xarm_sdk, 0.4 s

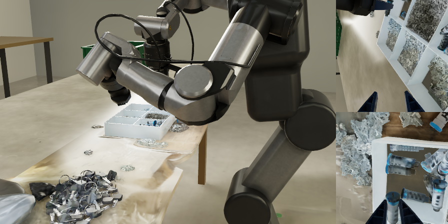R 355 -94 63, 3 -27 -96, -12 95 -27, 13. L 403 115 137, 16 -85 -50, -37 42 -83, 29. Camera -56 1169 401, 27 -92 -27, -96 -28 0
right.set_servo_cartesian([355.4, -94.2, 63.4, -164.2, 0.0, -172.9])
right.set_gripper_position(105)
left.set_servo_cartesian([403.2, 114.9, 136.9, -121.1, -14.4, -161.0])
left.set_gripper_position(242)

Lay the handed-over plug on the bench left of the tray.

right.set_servo_cartesian([376.3, -56.3, 83.1, -188.2, 1.1, -175.8])
right.set_gripper_position(0)
left.set_servo_cartesian([416.4, 56.4, 123.9, -129.3, -3.6, -174.2])
left.set_gripper_position(236)
